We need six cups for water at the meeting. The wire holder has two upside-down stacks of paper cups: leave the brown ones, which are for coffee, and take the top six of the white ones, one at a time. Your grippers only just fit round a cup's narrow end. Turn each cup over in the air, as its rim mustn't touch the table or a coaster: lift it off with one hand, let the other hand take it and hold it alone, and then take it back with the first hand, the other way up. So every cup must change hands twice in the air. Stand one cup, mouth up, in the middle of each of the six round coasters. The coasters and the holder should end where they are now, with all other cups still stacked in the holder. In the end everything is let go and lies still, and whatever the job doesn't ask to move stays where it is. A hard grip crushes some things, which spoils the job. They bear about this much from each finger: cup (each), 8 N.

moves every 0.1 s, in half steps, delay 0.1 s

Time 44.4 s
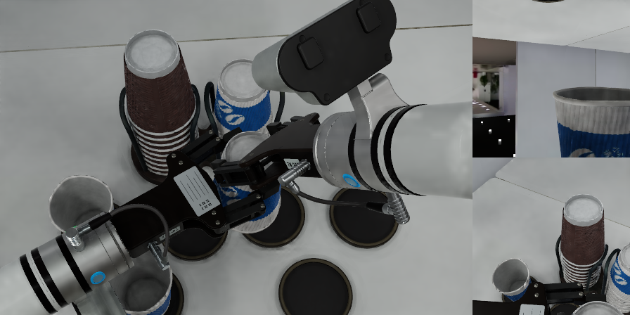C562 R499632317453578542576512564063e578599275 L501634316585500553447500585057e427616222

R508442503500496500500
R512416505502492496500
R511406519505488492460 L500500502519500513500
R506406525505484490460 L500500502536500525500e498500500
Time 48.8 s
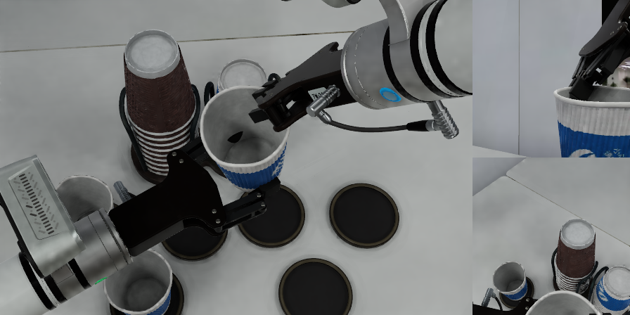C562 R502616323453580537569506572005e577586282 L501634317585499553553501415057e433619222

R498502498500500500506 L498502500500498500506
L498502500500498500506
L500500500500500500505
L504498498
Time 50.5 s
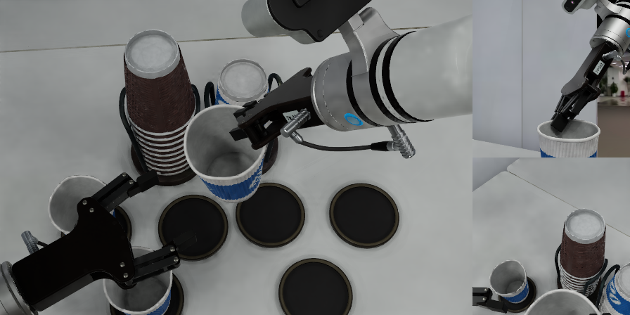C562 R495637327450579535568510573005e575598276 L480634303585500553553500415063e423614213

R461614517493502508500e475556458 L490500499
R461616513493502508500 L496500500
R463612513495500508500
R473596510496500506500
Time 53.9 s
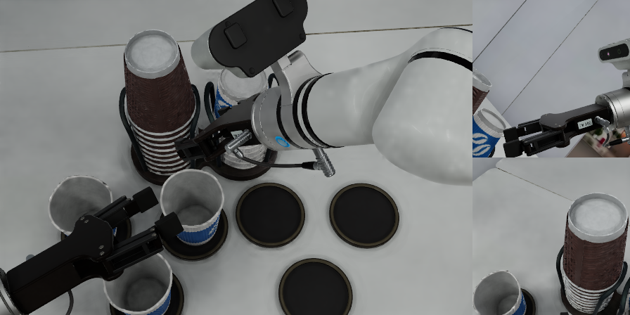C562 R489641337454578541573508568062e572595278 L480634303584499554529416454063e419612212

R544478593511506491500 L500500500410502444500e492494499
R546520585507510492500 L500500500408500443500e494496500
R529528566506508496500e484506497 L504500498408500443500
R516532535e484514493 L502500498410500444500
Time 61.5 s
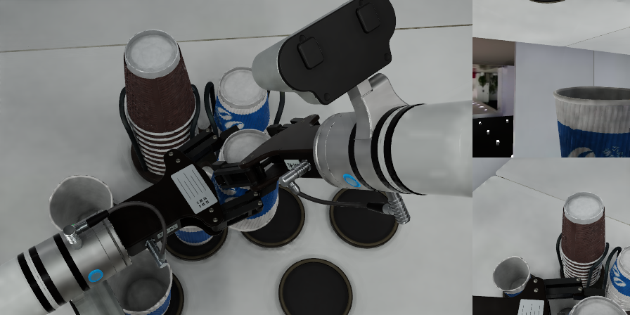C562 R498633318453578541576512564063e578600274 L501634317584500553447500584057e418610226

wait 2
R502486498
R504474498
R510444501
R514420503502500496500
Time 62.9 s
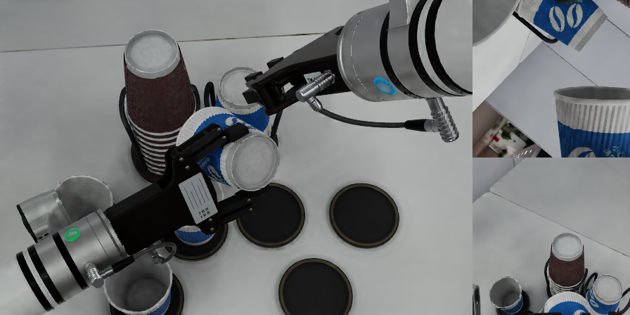C562 R502607321458579545577505564017e572580285 L500634317584500554477410538057e424614223

Re514488503 L502500498590500556500
Re514486503 L502498500592500557500
L502500500590500556500
L500500500590498556500
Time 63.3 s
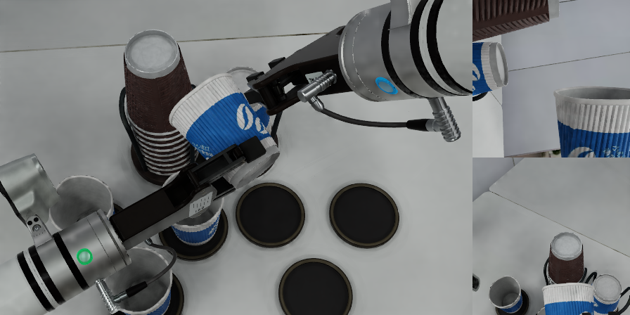C562 R502607321458579545577505564017e573579286 L500634317585501553520407470057e430617222

L500500498590500556500
L500500500590500556500
L500500502585500552500
L502498500577500548500
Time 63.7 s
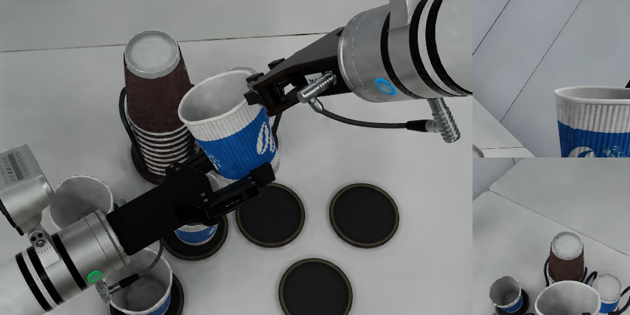C562 R502607321458579545577505564017e574579286 L500635317584500554549461422057e433619222

Re510490503 L502498500560500536500
Re510488503 L500498500546500527500
L500498502523498514500e492498499
Le490496497
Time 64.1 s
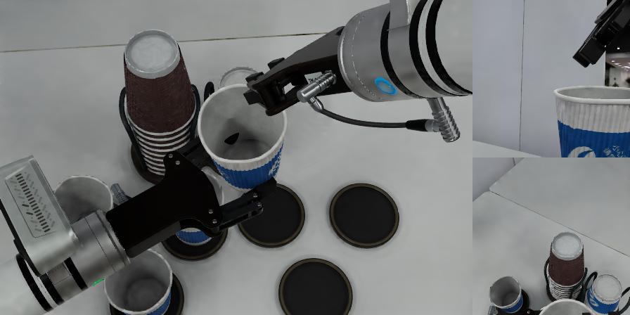C562 R502607321458579545577505564017e574578286 L501634317585500553553500415057e435619222

L494500502
L494502502
L496500502
hold
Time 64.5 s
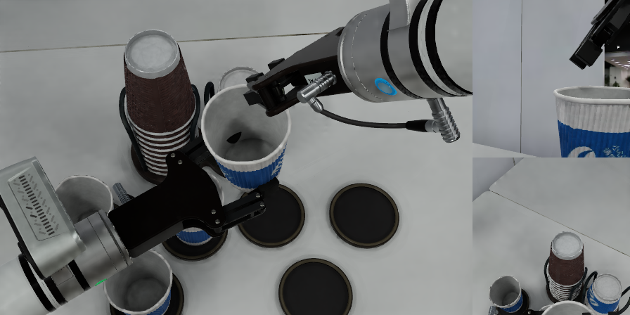C562 R502607321458579545577505564017e575578286 L501634317584500554554500416057e434619222

hold
R500508502
R502516502498500502500
R506530502
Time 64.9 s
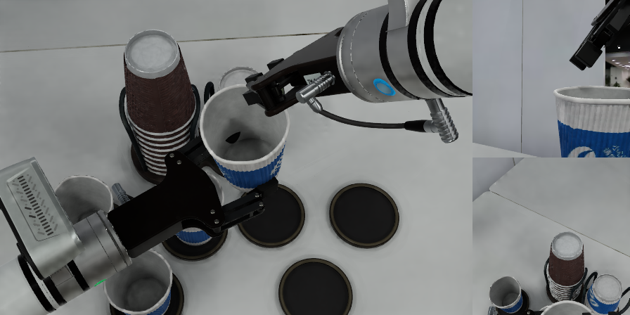C562 R502609322458579544577505564017e575579285 L501634317584500554554500416057e434619221

R506540502
R504534500 Le482494503
R502524500 Le480492503
R502514500
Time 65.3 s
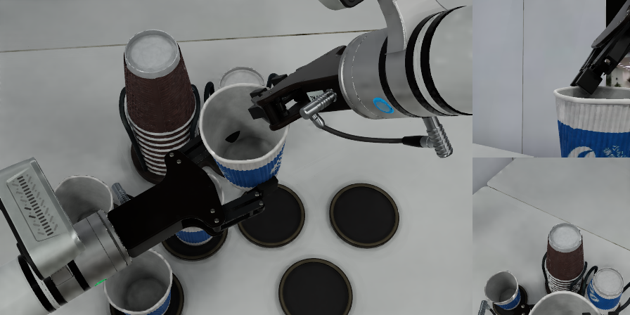C562 R503615322458579544577506563017e578583284 L500634317584500554554500416057e433618221

R502510498
R500504498500500500489 L504498498
R498502500498500500489
R498502500500500500494
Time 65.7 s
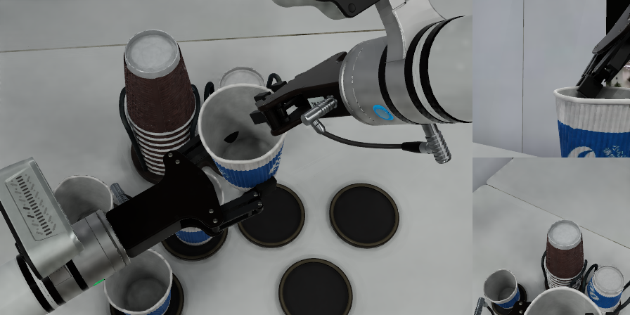C562 R503616322458579544577506563005e578584283 L500634317584500554554500416057e432618221

hold
hold
hold
R500500500498500500506 L502500500500502500506
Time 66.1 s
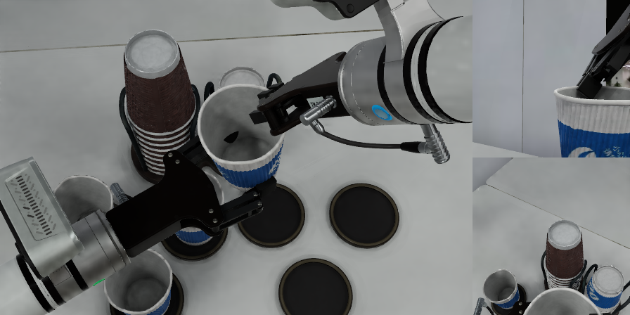C562 R503616322458579544577506563005e578584283 L500634317584500554554500416057e431618222

L502500500500500500506
L500500500500500500505
hold
hold
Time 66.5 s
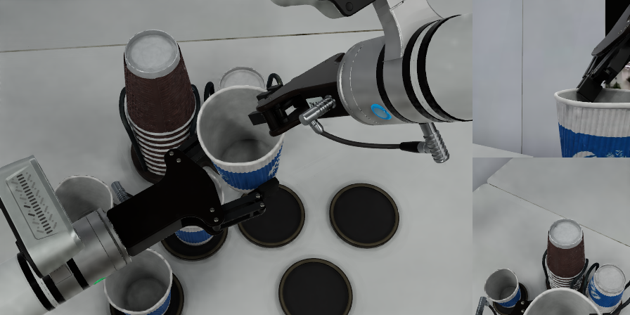C562 R503616322458580543577507563005e578584283 L500634317584500554554500416063e431618222

hold
hold
L492500495
L485502491
L463504479
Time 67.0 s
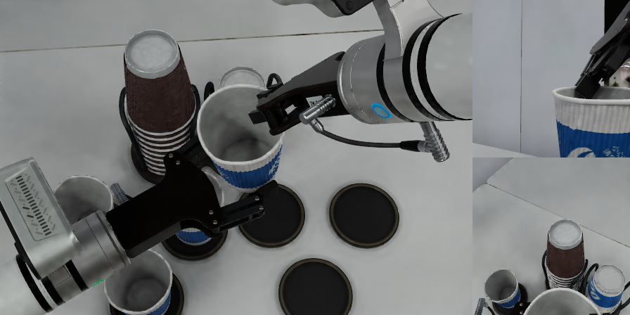C562 R503616322458580543577506563005e578584283 L500634316585500553553500415063e430617221

L448504470
R502510502 L440502466
R504518504 L442500466
R507542509498500504500 L458498475
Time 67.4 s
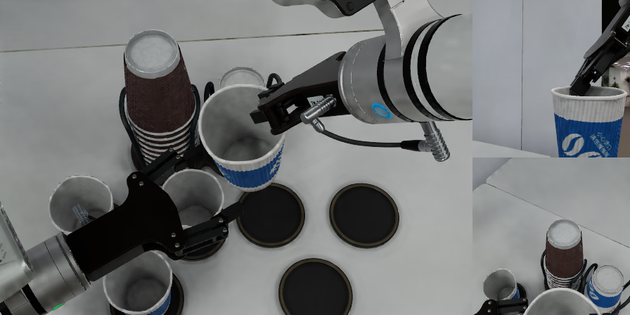C562 R504619323458579543577506564005e580587281 L488634309585500553553500415063e427616216

R511560515498500506500 L471496486
R519588521496502506500 L486496493
R520604525493502508500e526576444 L492498497
R524616528493502508500e523578435
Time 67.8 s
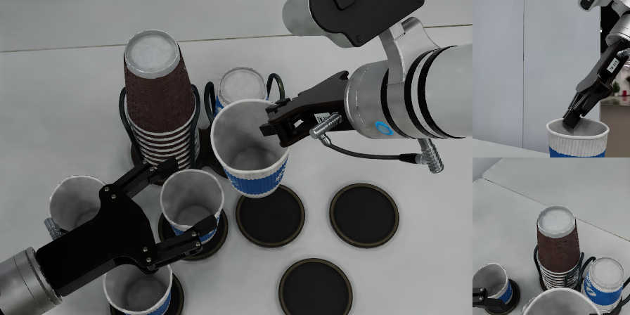C562 R507636328455579542576510564005e585597274 L486634308584500553553500416063e425615214

R522620526493504510500
R520620523493502508500
R520616523493502508500
R513598515495502508500
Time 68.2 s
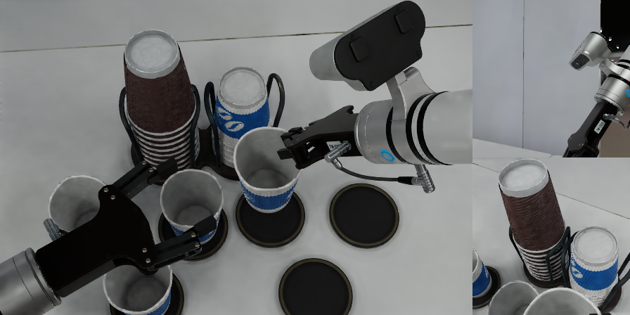C562 R511657333452578540576515564005e587607265 L486634308584500554554500416063e425615214

R507584509498502506500e486530467
R498560502e483522479
R496546500
R496530500
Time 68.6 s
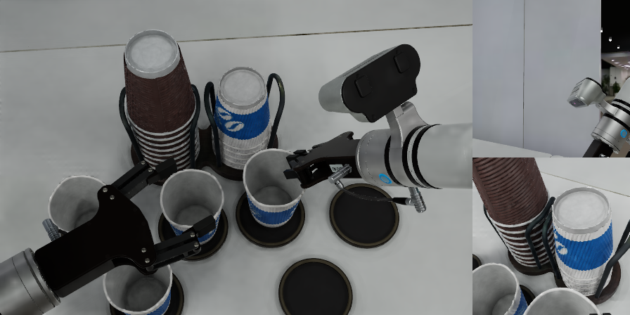C562 R513671335450577539576517563005e586611260 L486634308584500554554500416063e425615214

R498524498
R496514498
R496510498
R496504498
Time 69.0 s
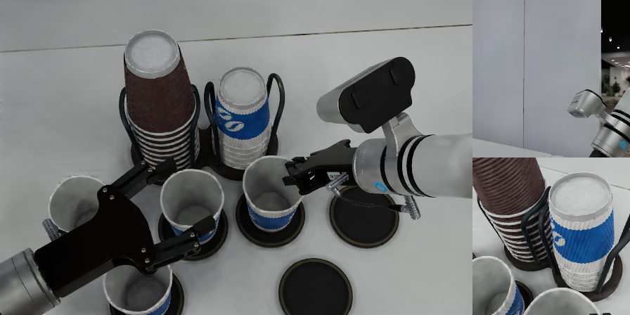C562 R513674335450577539576517563005e586612259 L486634308584500554554500416063e425615214

R496502498e504496504
Re504494506
hold
hold
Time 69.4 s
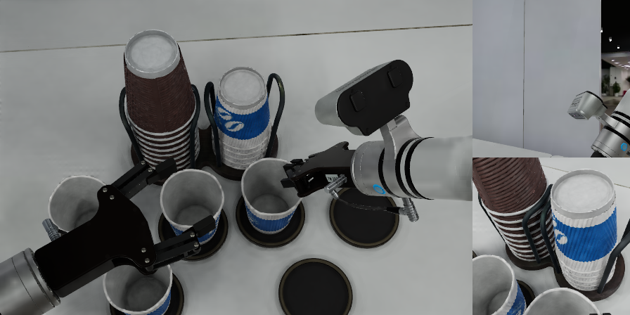C562 R513675335450577539576517563005e586612259 L486634308584500554554500416063e425615214

hold
hold
R498500500498500500514
R498500500498500500512
R500500500500500500508
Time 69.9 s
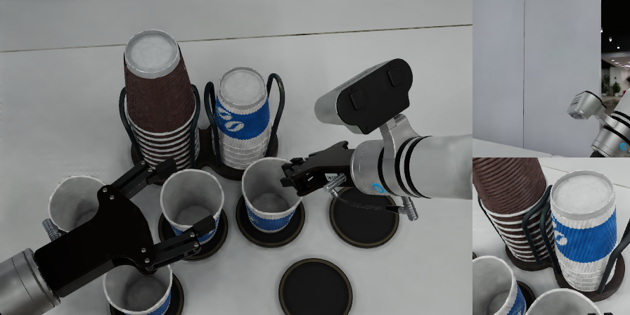C562 R512674335450578539576518563016e586611259 L486634308584500554554500416063e425615214

hold
hold
hold
R500492500
R500482500
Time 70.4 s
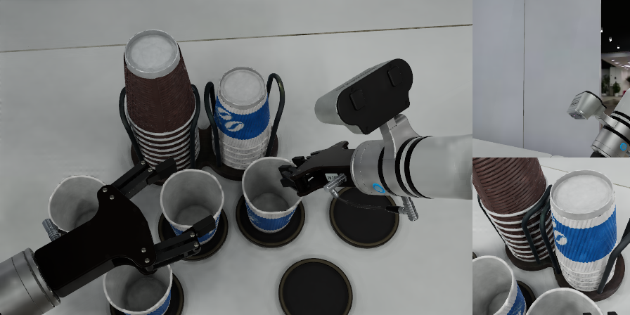C562 R512674334450577539576518562016e586611260 L486634308584500554554500416063e425615214

R498462502502500498500 L500500500481500489500
R498446506502500496500 L500500500464500477500
R482430525507500492540 L500504500444500464500
R469424544509500489540 L500504500429500455500
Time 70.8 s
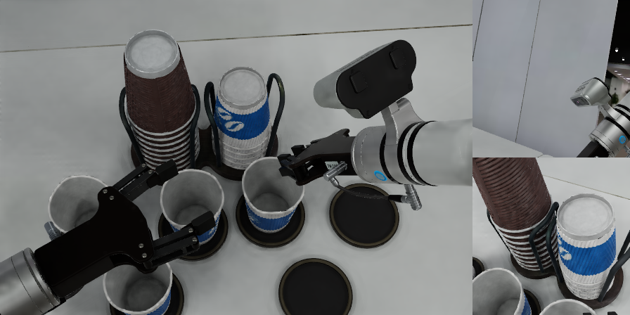C562 R511665336453578540577515562028e584608264 L486634307584499554551469420063e423614214

R448428558511498489536 L500502502417500448500
R441442566511498487517 L502500502412500446500
R444458556511498489507 L502500502410500444500
R449466546509496493500 L500500502410500444500e492494503
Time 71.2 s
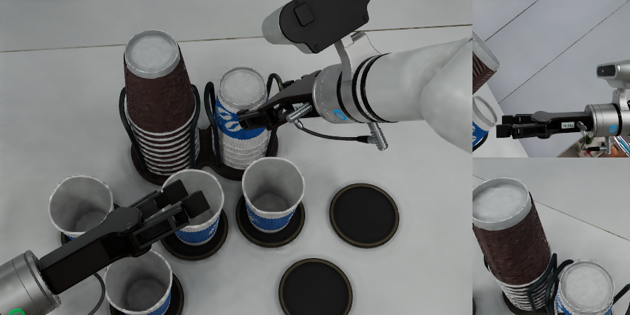C562 R502653349459579546578504563063e575599275 L486634307584500554524411462063e420612214

R468480532504498494500 L500502502408500441500e492494503
R477484518 L502502500410500444500
R487494507 L502502500410502444500
R494498502 L500500504410500444500
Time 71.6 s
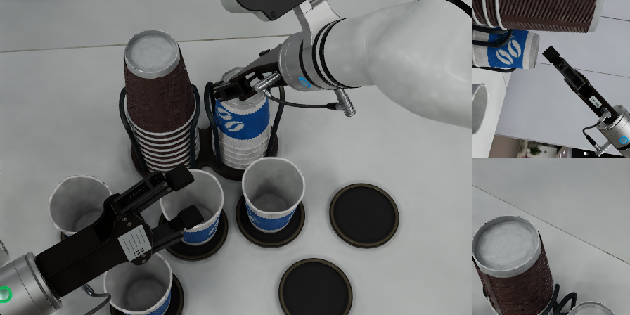C562 R497650354461579547577500563063e569594279 L486634307584500554481406529063e417610215

L500502504408500443500
L500500502408500443500
L500500502417500448500e489492507
L500500502425500453500e494494506
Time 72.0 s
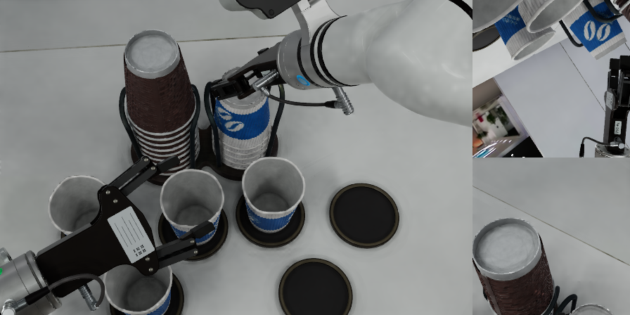C562 R497650353461579547577500563063e568594279 L486634307584500554451461578063e413607216

L502502500441500462500
L502502500454500471500
L500502502477500486500
L500502502494500498500
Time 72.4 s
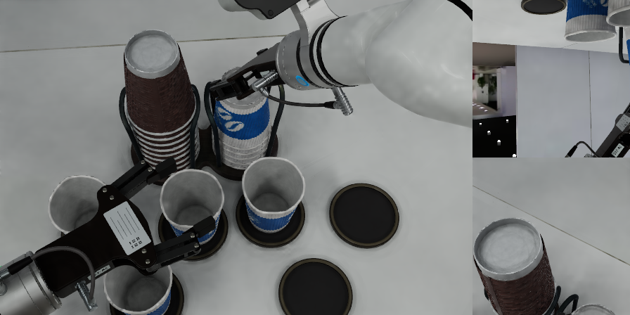C562 R497650353461579547577500563063e568594279 L486634307584500554446500584063e411606217

hold
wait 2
R500508500
R500514500
R502524500
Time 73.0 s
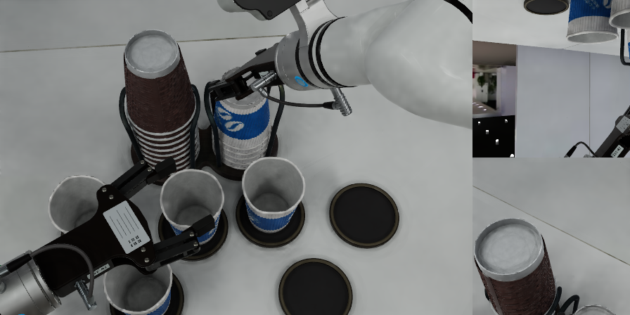C562 R497652353461579547577501564063e568595278 L486634307584500554446500584063e411606217

R502528500
R502526500
R500520500
R500512500
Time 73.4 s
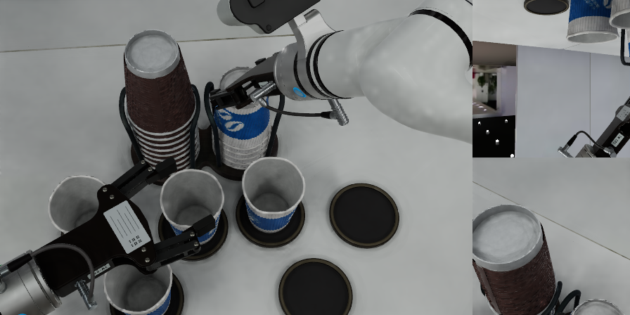C562 R496656354461579547577501563063e567596277 L486634307584500554446500584063e411606217

R500510498
R502506500502500498489
R504504500502500498489e510496503
R502500500500500500492e510494505
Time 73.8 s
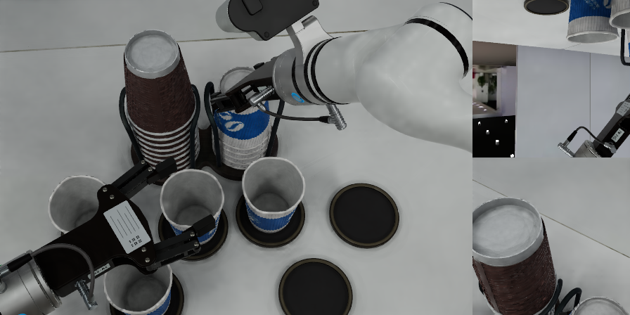C562 R496657353461579548577500564055e567596277 L486634307584500554446500584063e411606217

R504500502
hold
hold
R502490500500500500507
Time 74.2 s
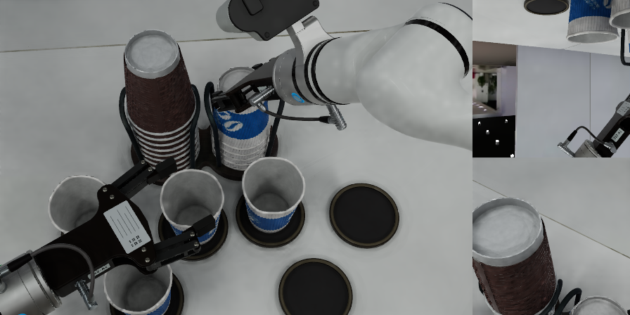C562 R496656353461579548577500564055e568595278 L486634307584500554446500584063e411606217

R502478500
R500450500
R500430502
R500400502
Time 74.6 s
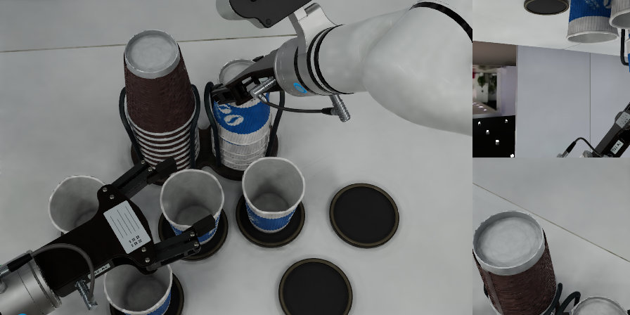C562 R496648353461579547577500564055e569592280 L486634307584500554446500584063e411606217

R504384498
R503408452500498504500
R509446404495498508500
R514492381491498507500e530554470 L504500502
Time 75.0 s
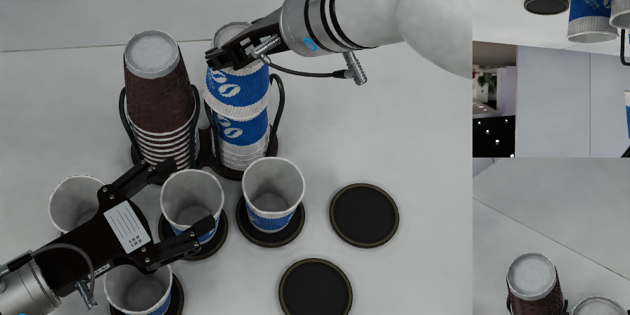C562 R496630343457578546576504564055e572589281 L486634307584500554446500584063e411606217

R516512383491500507500e521566459 L510500505
R509524394492500505500 L521498512
R508520412494498506500 L531498516
R506512444496500504500 L527498514
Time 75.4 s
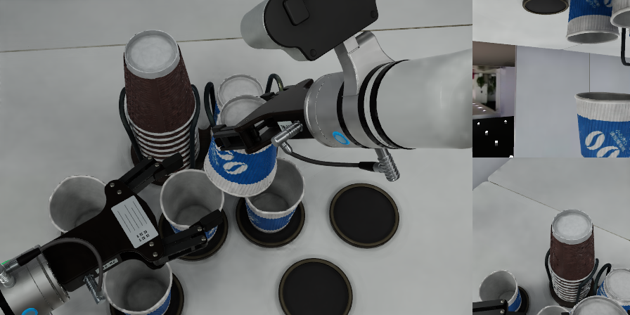C562 R498631322453577543575510565055e576598276 L489634310584501554446500584063e412606218

R505510464 L520500507
R501504484 L510500503
R500504494 L504500500
hold
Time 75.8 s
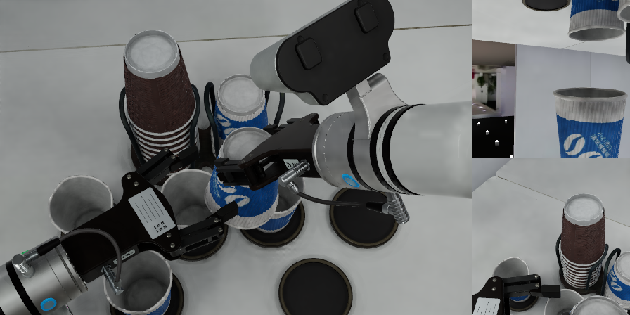C562 R498632318453578542576511564055e577601273 L491634311584500554446500584063e413607220

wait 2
L510500505
L519498511
L533498520502502500500
L542496525
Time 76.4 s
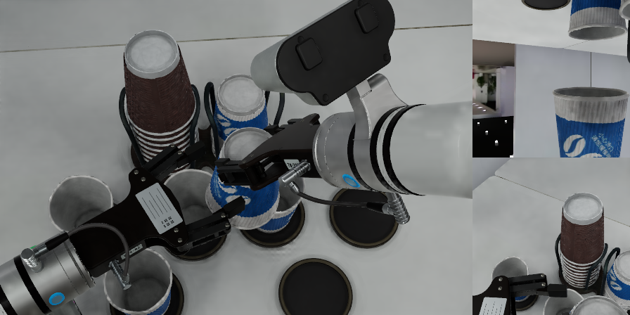C562 R498633318453578542576511564055e577601273 L494634313584500554446500584063e415608222

L538498523
L529500516
L517502509
L512500505
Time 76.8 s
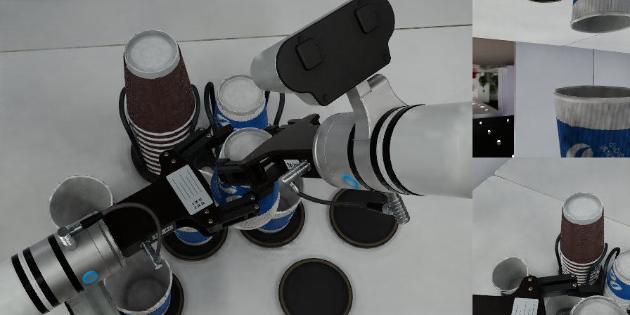C562 R499633318453578542576511564055e577601273 L500633317585500553447499585063e417609226

L504500502500500500492
L502500500500500500492
L500500500500500500494
hold
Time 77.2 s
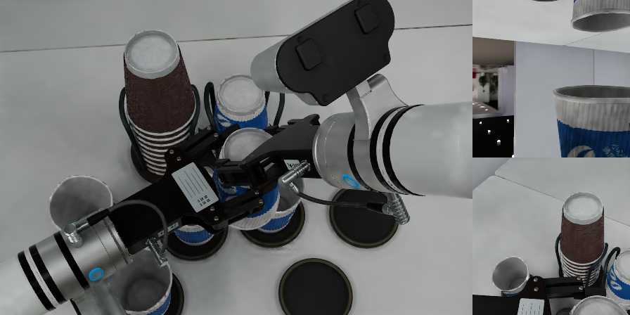C562 R498633318453578542576511564055e577601273 L501634317585500553447499585057e418610226

hold
hold
R500500500500500502514
R500500500500500502509
R500498500500500500507e506494504
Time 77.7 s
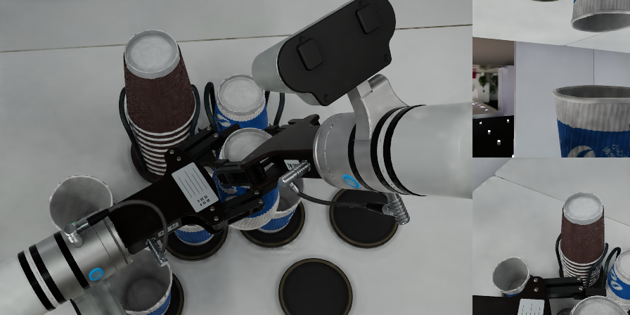C562 R499633318453578542576512564062e578601273 L501634317585500553447499585057e418610226

Re506492504
hold
hold
hold
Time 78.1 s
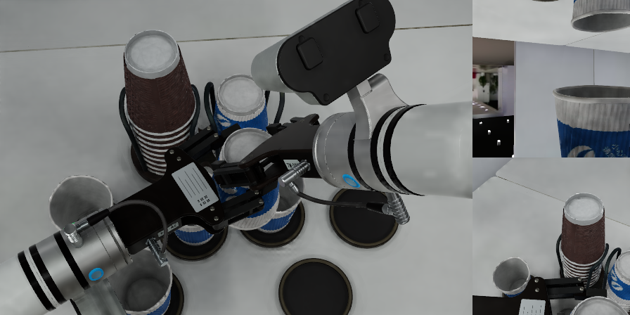C562 R498632318453577542576512564063e578600274 L501634317585500553447499585057e418610226

R504488500
R506476498
R512442501
R516416503502500496500
R513404515505500492460 L500500500519500511500
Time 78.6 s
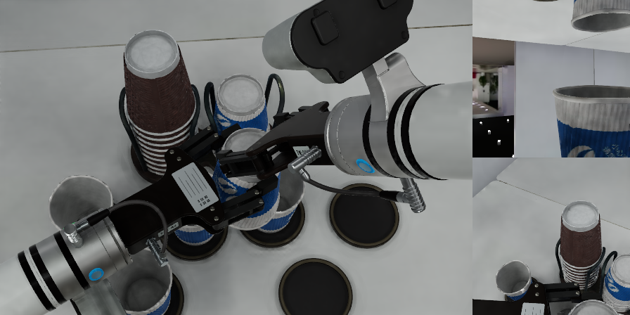C562 R501622318453578542576512563063e577594278 L501634317585500553447499585057e418610226

R509404521507500490460 L500500500536500525500
R507428519507500492465e474438528 L498502502556498536500
R503454510504500494484 L498502502571498545500
R502482502500500496494 L500504500583500552500
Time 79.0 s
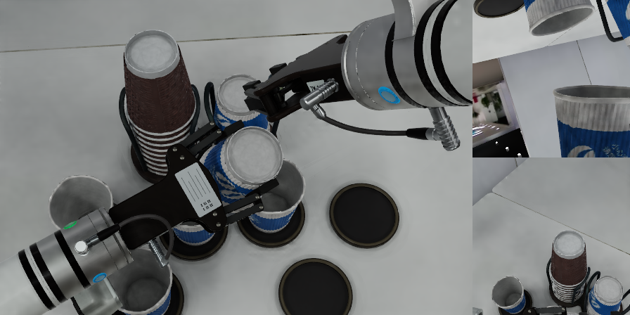C562 R502607321457579544577506564017e573582284 L501633317585500553456444570057e421612225

R500492502 L500502498590500556500
L498502500592500557500
Re514488503 L498502500590500556500
Re516486503 L500502500590498556500e533518488
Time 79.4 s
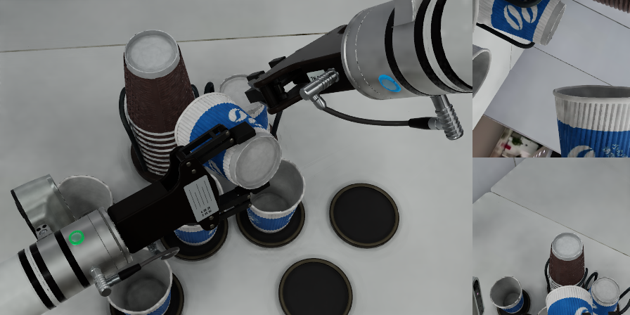C562 R502607321457579544577506564017e572580285 L501634317585500553492401513057e426615223

L500502498592498559500e533518488
L502502498592500557500
L500500498590500556500
L502500500590500556500
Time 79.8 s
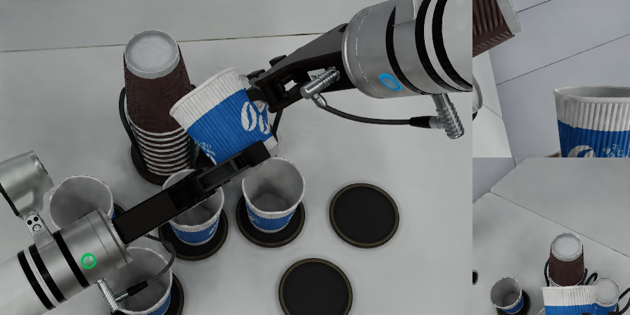C562 R502607321457579544577506564017e573579285 L501634317585500553529416454057e430617222

L500500500592500559500
L500502500584500554500
Re512490503 L500500500577500548500
Re512488503 L500500500560500536500
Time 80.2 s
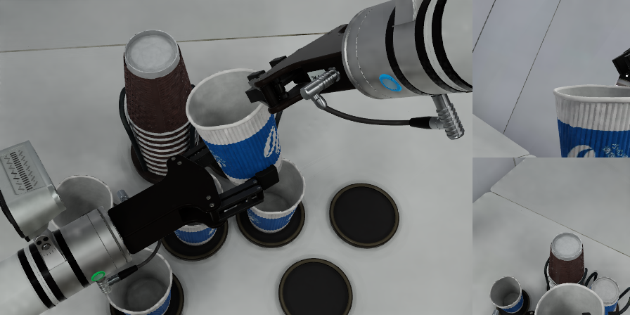C562 R502607321458579544577506564017e574579286 L501634317585500553552477418057e433619222

L500500500546500529500
L500500500525500516500
L500498500506500502500
hold
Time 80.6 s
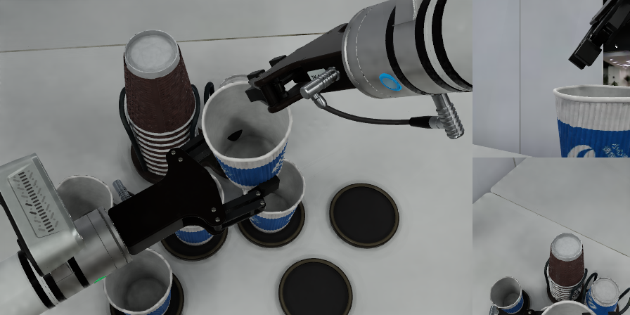C562 R502607321457579544577506564017e575578286 L501634317585500553553501415057e435619222

hold
hold
hold
hold
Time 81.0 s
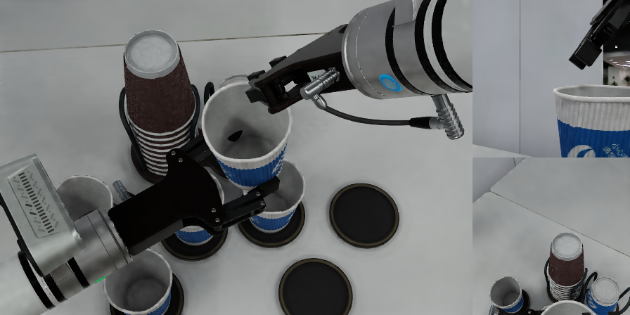C562 R502607321457579544577506564017e576578286 L501634317585500553553501415057e435619222

hold
R502508500
R504516500
R506530502498502502500
R506538502
R504534500 Le482494499
